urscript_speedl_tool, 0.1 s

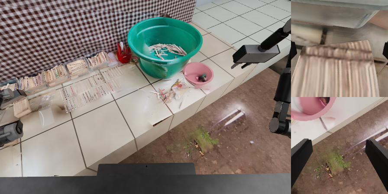R 506 539 567, -1 95 31, 100 0 1, 50. L -904 809 537, -39 78 48, 78 0 63, 82. Base. Camera 855, -1 83 56, 100 1 0

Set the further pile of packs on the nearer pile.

speedl(in_tool([0.000, 0.000, 0.000, 0.00, 0.00, 0.00]), a=5) # right
rq_move(102) # right
speedl(in_tool([-0.039, 0.000, 0.047, 0.00, 0.00, 0.00]), a=5) # left
rq_move(0) # left
set_base([0.000, 0.000, 0.00])
